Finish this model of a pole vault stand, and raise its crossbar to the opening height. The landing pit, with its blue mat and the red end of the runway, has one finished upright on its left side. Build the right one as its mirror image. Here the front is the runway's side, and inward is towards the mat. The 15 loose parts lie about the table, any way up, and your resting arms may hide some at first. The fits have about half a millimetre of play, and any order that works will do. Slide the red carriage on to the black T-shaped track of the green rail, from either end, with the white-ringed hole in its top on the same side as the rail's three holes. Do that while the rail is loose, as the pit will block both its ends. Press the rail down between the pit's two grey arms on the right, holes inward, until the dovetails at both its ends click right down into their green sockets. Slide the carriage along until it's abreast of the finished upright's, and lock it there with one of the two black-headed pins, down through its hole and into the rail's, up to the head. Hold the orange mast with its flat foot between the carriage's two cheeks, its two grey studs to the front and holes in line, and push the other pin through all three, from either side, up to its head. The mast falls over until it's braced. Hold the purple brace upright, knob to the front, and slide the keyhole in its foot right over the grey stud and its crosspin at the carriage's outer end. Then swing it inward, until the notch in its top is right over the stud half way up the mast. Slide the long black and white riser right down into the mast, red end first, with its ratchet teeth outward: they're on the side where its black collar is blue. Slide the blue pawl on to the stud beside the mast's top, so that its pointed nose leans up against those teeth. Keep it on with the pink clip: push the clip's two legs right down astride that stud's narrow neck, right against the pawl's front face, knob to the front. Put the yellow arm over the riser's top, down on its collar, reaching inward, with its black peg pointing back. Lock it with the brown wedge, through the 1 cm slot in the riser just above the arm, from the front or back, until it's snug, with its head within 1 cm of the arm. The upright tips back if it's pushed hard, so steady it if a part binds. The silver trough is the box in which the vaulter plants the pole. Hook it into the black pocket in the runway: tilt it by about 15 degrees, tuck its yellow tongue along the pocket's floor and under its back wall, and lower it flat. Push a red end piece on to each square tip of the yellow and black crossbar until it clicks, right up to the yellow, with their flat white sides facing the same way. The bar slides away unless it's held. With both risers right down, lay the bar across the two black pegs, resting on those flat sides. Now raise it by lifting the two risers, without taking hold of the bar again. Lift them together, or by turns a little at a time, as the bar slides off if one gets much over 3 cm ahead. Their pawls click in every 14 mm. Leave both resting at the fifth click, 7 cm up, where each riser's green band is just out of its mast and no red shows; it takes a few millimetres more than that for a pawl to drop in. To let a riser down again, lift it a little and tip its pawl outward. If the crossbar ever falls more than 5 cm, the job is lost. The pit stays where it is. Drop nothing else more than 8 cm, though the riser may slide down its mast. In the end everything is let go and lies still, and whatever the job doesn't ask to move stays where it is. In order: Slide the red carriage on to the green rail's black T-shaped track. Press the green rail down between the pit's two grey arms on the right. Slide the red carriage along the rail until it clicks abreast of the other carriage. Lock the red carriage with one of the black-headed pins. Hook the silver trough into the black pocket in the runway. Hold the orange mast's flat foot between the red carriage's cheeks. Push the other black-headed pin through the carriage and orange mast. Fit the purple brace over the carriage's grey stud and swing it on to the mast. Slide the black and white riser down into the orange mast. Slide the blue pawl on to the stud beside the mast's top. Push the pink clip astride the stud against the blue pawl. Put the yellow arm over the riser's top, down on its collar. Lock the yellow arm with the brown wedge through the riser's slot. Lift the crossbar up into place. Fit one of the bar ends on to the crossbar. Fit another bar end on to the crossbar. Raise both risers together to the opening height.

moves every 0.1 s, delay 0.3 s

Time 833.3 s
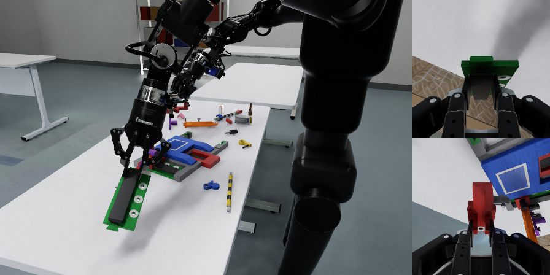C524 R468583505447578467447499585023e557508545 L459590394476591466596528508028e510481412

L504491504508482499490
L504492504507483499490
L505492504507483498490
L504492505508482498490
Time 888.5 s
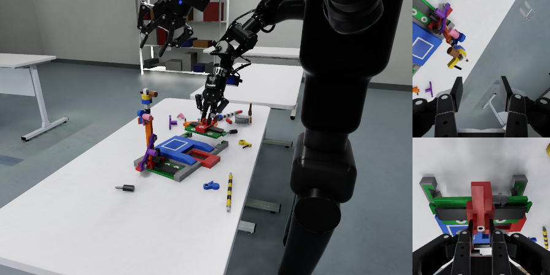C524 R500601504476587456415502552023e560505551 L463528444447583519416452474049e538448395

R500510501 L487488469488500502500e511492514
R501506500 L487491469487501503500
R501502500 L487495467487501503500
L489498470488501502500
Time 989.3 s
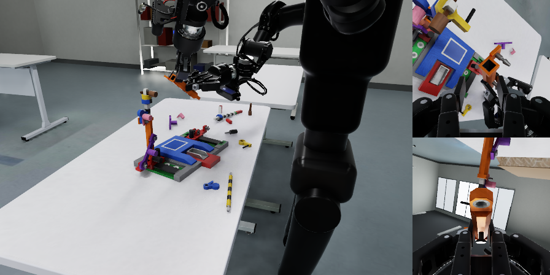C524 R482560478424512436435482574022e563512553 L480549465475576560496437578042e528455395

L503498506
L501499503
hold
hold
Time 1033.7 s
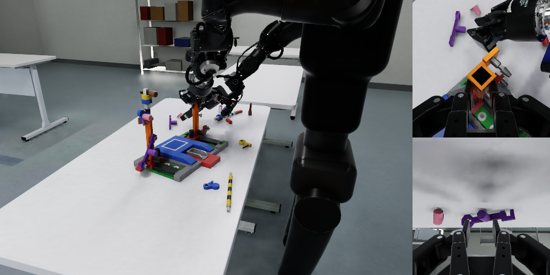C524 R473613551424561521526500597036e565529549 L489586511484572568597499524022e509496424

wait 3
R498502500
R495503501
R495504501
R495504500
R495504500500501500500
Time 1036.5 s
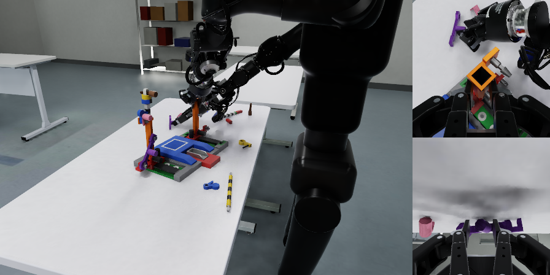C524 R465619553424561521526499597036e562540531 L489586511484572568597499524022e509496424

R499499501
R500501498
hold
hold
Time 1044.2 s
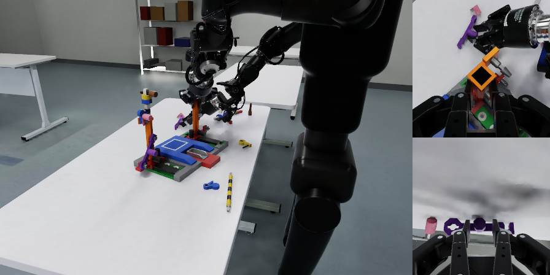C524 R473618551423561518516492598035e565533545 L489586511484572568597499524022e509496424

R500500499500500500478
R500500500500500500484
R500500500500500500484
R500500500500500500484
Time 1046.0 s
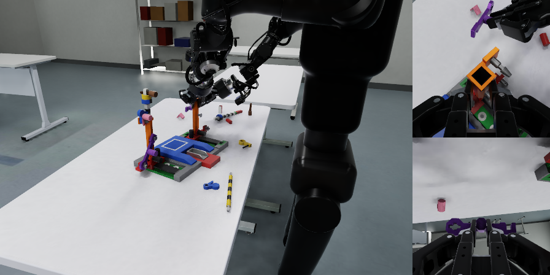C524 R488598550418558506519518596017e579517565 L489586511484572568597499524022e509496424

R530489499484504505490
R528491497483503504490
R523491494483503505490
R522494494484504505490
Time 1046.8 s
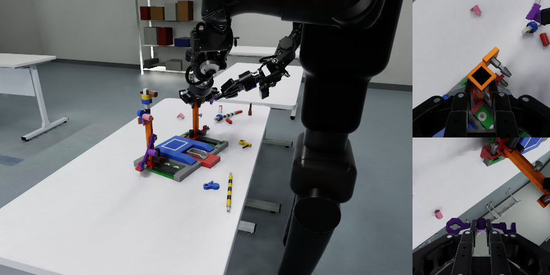C524 R508587544410541487519565573017e603516574 L489586511484572568597499524022e509496424

R511506482483503505490e517526493
R509508479483503505490e518531490
R510515477483503503490
R507515475482503504490
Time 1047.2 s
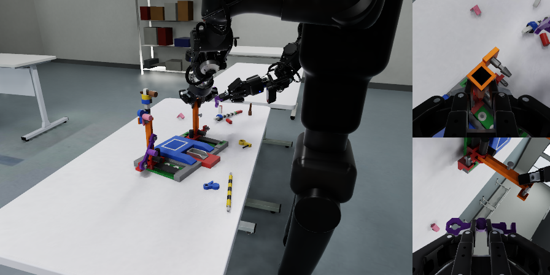C524 R512586537406528482514583554017e608523573 L489586511484572568597499524022e509496424

R502513473482502505490
R501516472482502505490e513541474
R497517471483503505490e513544467
R500522472484503503490
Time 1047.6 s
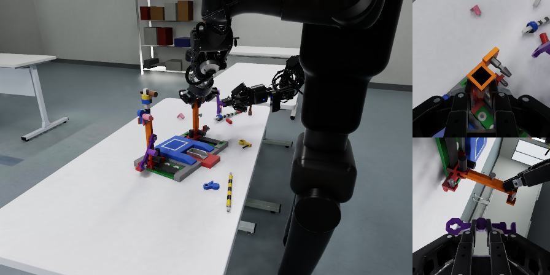C524 R515590528403517480510595531017e612536567 L489586511484572568597499524022e509496424

R499514478489501502490
R495510485492501502490
R493508488493502503490e506521475
R494508487494501502490e507520474
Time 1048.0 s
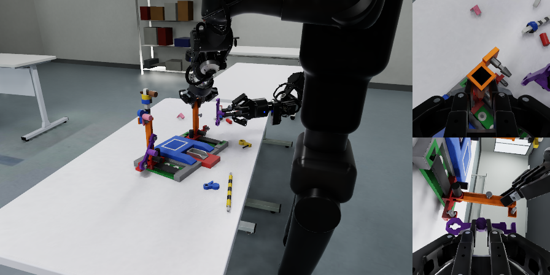C524 R514596519402507481505599511017e615550556 L489586511484572568597499524022e509496424

R498510488495501500490
R498506493497501500490
R496502498
R494500502e506506489
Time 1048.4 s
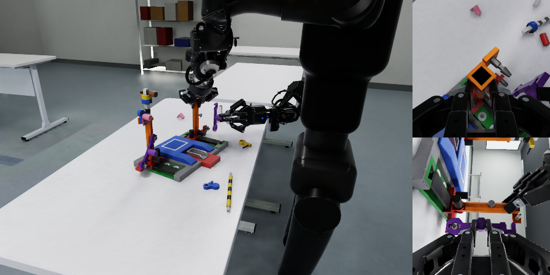C524 R511600515402502482502600503017e616556548 L489586511484572568597499524022e509496424

R493499504e507507488
R495502503
R495502502
R496499502
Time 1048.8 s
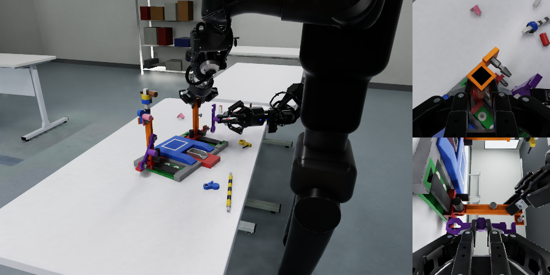C524 R509600515402502482501600502017e616558545 L489586511484572568597499524022e509496424

R497499501e501502495
Re502502495
hold
hold
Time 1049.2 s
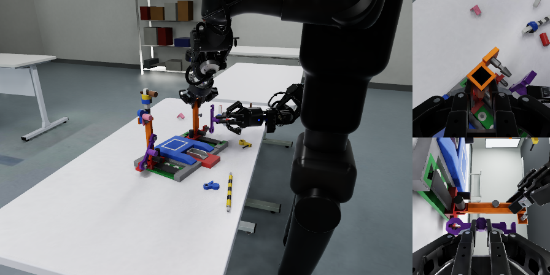C524 R508600516402502482501600502017e616559544 L489586511484572568597499524022e509496424

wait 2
R500500501
R499500502
R499500503
R498499502499500500490
R498499502e504503494
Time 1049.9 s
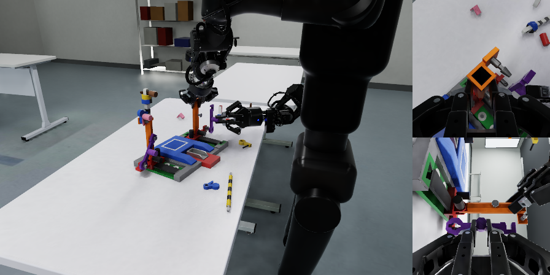C524 R508600516402502482502600501017e617559543 L489586511484572568597499524022e509496424

R499499502e505503493
R502502499
hold
hold
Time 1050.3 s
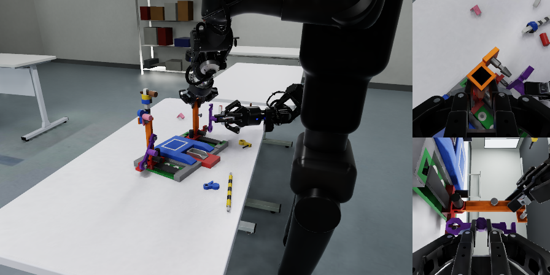C524 R507600517402502482502600501017e617560542 L489586511484572568597499524022e509496424

hold
R500499500
R499499501
R498499501
R498500501e503503493
R498500501e504504491
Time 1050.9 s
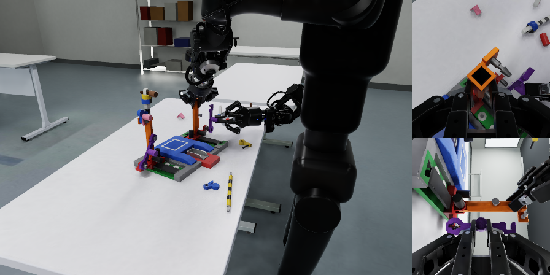C524 R507600517402502482502600500017e618560541 L489586511484572568597499524022e509496424

hold
hold
hold
hold
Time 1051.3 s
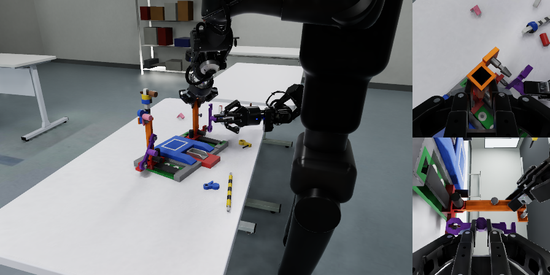C524 R507600517402502482502600500017e619561539 L489586511484572568597499524022e509496424

R499501501
hold
hold
hold
hold
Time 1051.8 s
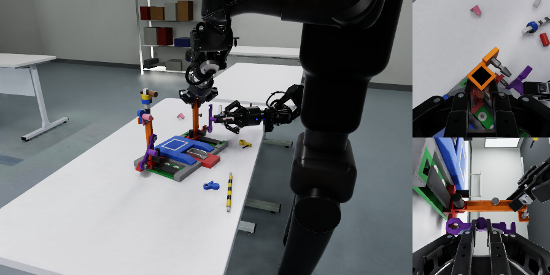C524 R507600517402502482502600500017e619561539 L489586511484572568597499524022e509496424

hold
R499500501
R498500501
hold
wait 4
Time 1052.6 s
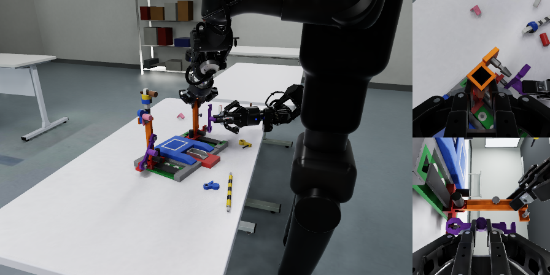C524 R506600518402502482502600500017e618561539 L489586511484572568597499524022e509496424

R500499500
R499499501
hold
hold
Re502502496
Re502502496
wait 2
R499501501
R498501502
R496500503
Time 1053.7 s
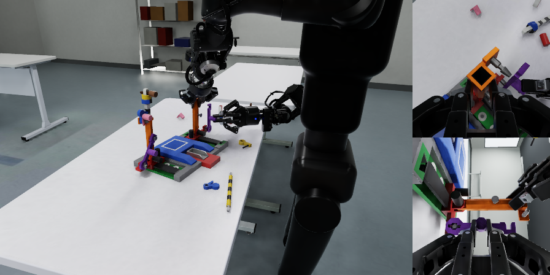C524 R506600518402502482502600500017e618561538 L489586511484572568597499524022e509496424

R496500503
R496500503
R495500503
R497500502
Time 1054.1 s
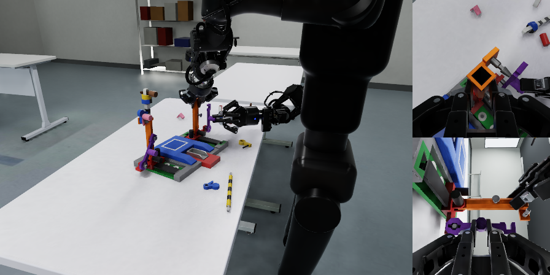C524 R505600518402502482502600500017e618561538 L489586511484572568597499524022e509496424

R498500501e501502495
Re502502495
hold
hold
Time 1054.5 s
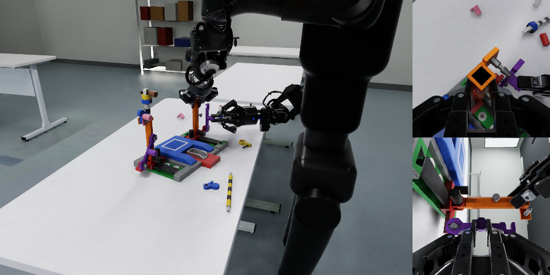C524 R504600519402502482502600501017e617561538 L489586511484572568597499524022e509496424

hold
R499500501
hold
hold
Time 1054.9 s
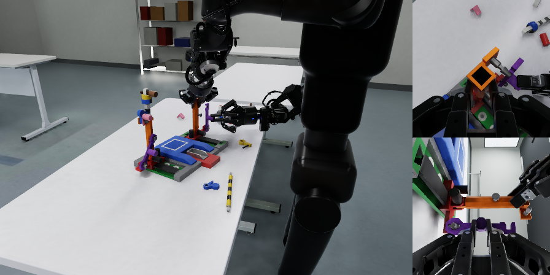C524 R503600519402502482502600500017e617562537 L489586511484572568597499524022e509496424

hold
hold
hold
R499500501
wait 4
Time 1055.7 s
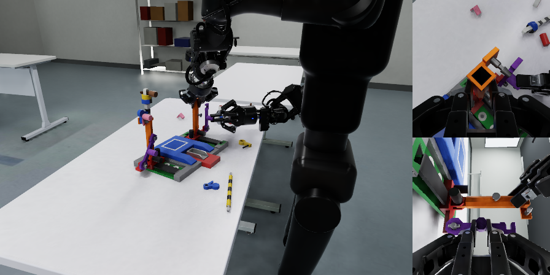C524 R503600519402502482502600500017e617562537 L489586511484572568597499524022e509496424

R499500501
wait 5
R499500498504500498490
R498501496508499497490
R500500500500500500490
R500500500500500500490
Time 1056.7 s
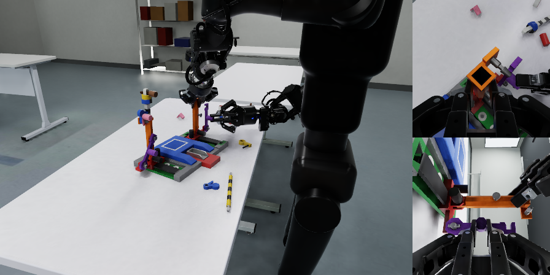C524 R503600519402503482503600503017e617562537 L489586511484572568597499524022e509496424

hold
R501500499
hold
R501501499502500499490
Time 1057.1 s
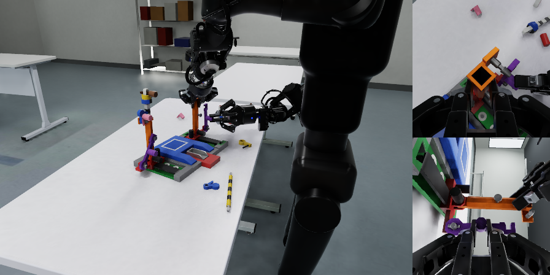C524 R502600519402505482504600506017e617562538 L489586511484572568597499524022e509496424

R501501498504500497490
R501501498505499496490
R500501497505499497490
R500502498506500497490
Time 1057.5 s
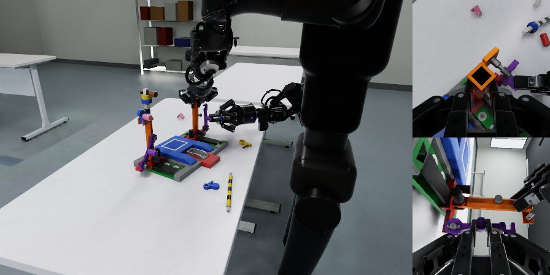C524 R502600519402507483506600508017e617561538 L489586511484572568597499524022e509496424

R500502498506500497490
R500500500500500500490
R500500500500500500490
hold
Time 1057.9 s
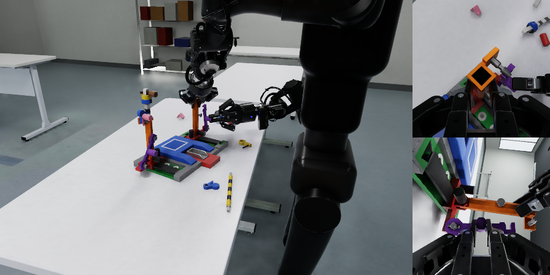C524 R502600518402512483510598516017e618561539 L489586511484572568597499524022e509496424

R501500500
R502500500
hold
hold
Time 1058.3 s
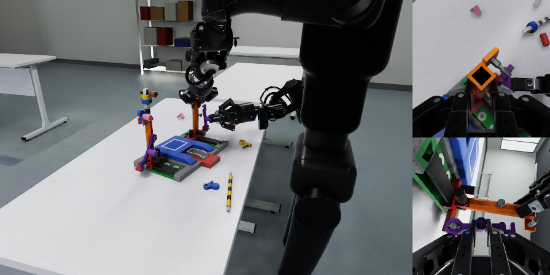C524 R502600518402512483509598515017e618561540 L489586511484572568597499524022e509496424

R501501499502500499490
R501501499503500498490
hold
hold
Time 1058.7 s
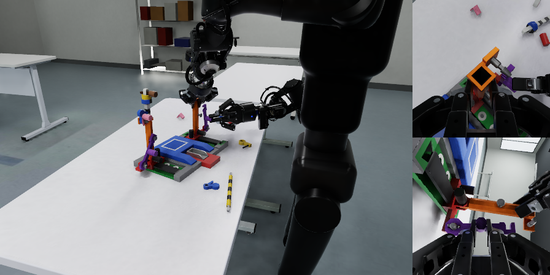C524 R502600518402513483510598516017e618561540 L489586511484572568597499524022e509496424

hold
hold
hold
R500500500
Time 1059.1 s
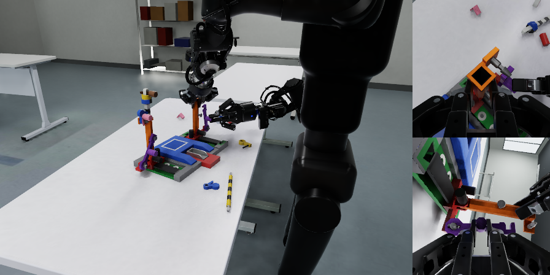C524 R502600517402514483511598518017e619560540 L489586511484572568597499524022e509496424

hold
R500500500501500500490
R499500500502500499490
hold
R499500500502500499490
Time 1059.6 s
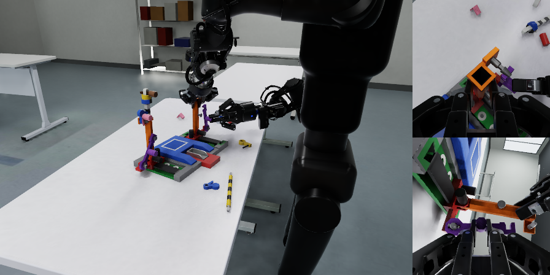C524 R502600517402514483511598518017e619560540 L489586511484572568597499524022e509496424

hold
hold
hold
hold
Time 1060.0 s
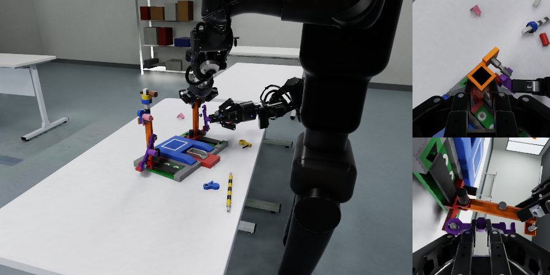C524 R502600517403516484512597521017e619560540 L489586511484572568597499524022e509496424

R499499499502500499490
R499499498503500498490
R498499498503500498490
R498499498504500498490
R499499498
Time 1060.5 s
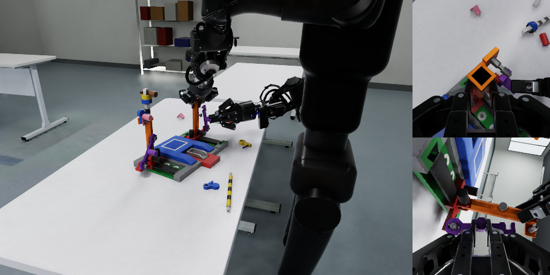C524 R502600517403518484514596523017e619560541 L489586511484572568597499524022e509496424

hold
hold
hold
R499499498501499499490
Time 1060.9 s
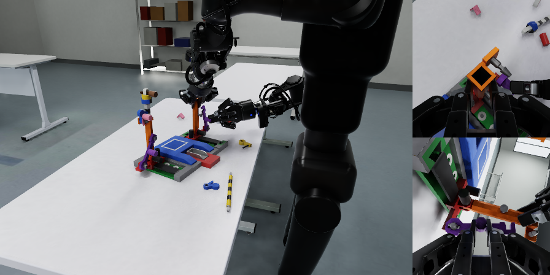C524 R501600516403520485516595526017e618560541 L489586511484572568597499524022e509496424

R499500497503499498490
R499499497503500498490
R499500497503500498490
R499500497503499498490
R499500497503499498490
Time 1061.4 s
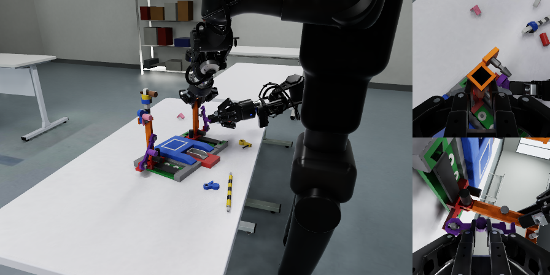C524 R501600516404523486518594529017e618560542 L489586511484572568597499524022e509496424

R499499498
hold
hold
hold
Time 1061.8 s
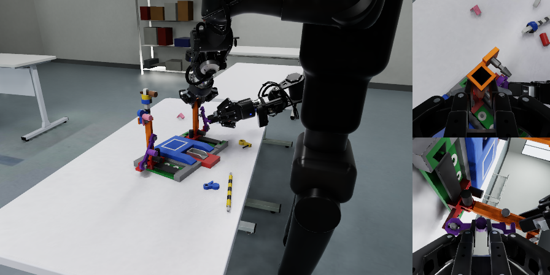C524 R501601515404526486520592533017e618560542 L489586511484572568597499524022e509496424

hold
R499500498501500499490
R499500498503500498490
R499500498503500498490
R499500498503500498490
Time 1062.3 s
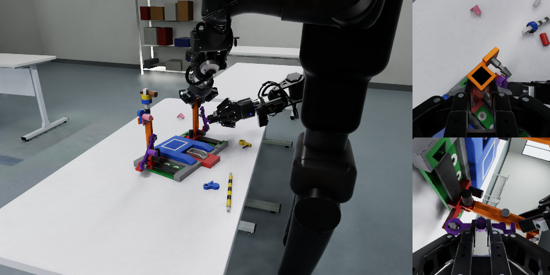C524 R501601515405527486521592534017e617559542 L489586511484572568597499524022e509496424

R499500498503500498490
R499500498503499498490
hold
hold
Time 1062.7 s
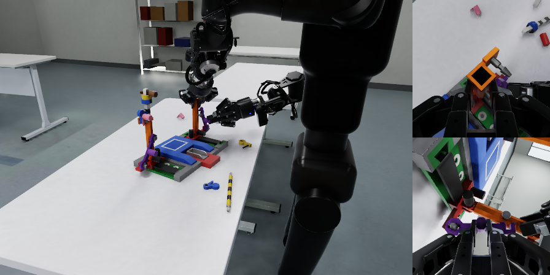C524 R500601515405530488524589538017e617559543 L489586511484572568597499524022e509496424

hold
hold
R500501498502500499490
R500502498504500498490
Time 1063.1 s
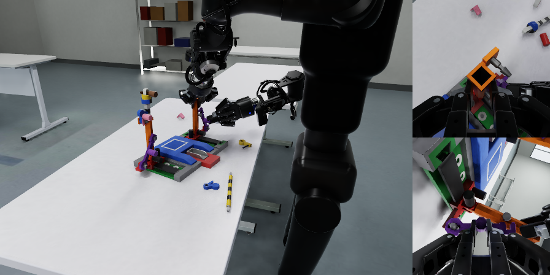C524 R500601515406531488524589539017e616559543 L489586511484572568597499524022e509496424

R499501498504500497490
R499501498504500497490
hold
hold
hold
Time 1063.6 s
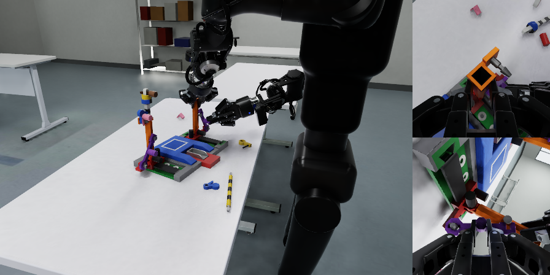C524 R500601514407535490527585545017e615559543 L489586511484572568597499524022e509496424

hold
R499501499501501499490
R499501499503501498490
hold
hold
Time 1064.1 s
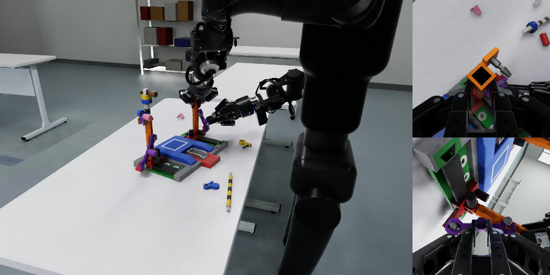C524 R500602514407536490528584546017e615559543 L489586511484572568597499524022e509496424

hold
hold
R500500499501500499490
R500501499503500499490
